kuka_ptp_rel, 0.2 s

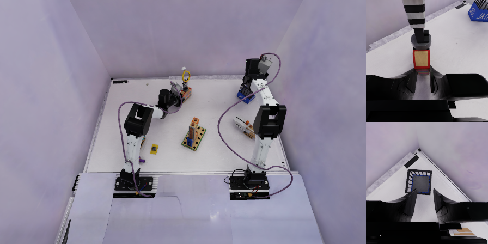R joints -1 121 110 -30 36 27, 551 -403 184, 59 -60 -53, -71 -71 2, 46. L joints -20 133 78 39 20 5, 552 51 49, 73 -63 -25, -65 -76 0, 31. Camera -178 27 953, 51 1 -86, 0 -100 -2

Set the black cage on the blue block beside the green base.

R: PTP_REL {A1 -0.32, A2 0.50, A3 -1.06, A4 1.67, A5 0.06, A6 -0.19}
R: GRIP(45.5)
L: PTP_REL {A1 0.00, A2 -0.11, A3 0.02, A4 -0.13, A5 0.00, A6 0.00}
L: GRIP(0.0)
